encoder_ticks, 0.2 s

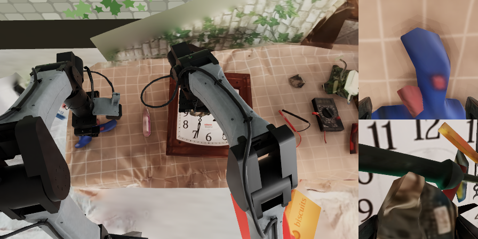R joints 28 130 113 -71 14 28, 415 -21 69, 14 -20 -97, -1 -98 20, 67. L joints 17 114 83 -59 0 93, 349 307 39, -2 0 -100, -97 -25 2, 86. Camera 101 16 702, 39 4 -92, 10 -99 0
2369,3532,3338,1237,2208,2364,67,2240,3348,2990,1372,2047,3102,86

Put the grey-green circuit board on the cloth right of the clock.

2330,3482,3335,1206,2184,2260,26,2194,3314,3050,1289,2068,3094,87
